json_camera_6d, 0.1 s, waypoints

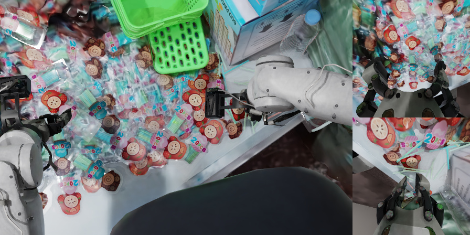R 184 -31 1089, -4 14 99, 1 -99 14, 21. L -303 -4 978, -7 -38 92, 99 -12 2, 120. Camera 1123, 0 -20 -98
{"right": {"position": [0.184, -0.031, 1.089], "rotation": [-0.999, -0.019, -0.036, 0.014, -0.990, 0.139], "gripper": 0.021}, "left": {"position": [-0.303, -0.004, 0.978], "rotation": [-0.103, -0.919, -0.381, 0.992, -0.121, 0.024], "gripper": 0.120}}

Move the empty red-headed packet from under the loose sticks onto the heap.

{"right": {"position": [0.172, -0.030, 1.096], "rotation": [-0.996, 0.082, -0.033, -0.086, -0.985, 0.149], "gripper": 0.015}, "left": {"position": [-0.303, -0.004, 0.978], "rotation": [-0.103, -0.919, -0.381, 0.992, -0.121, 0.024], "gripper": 0.120}}
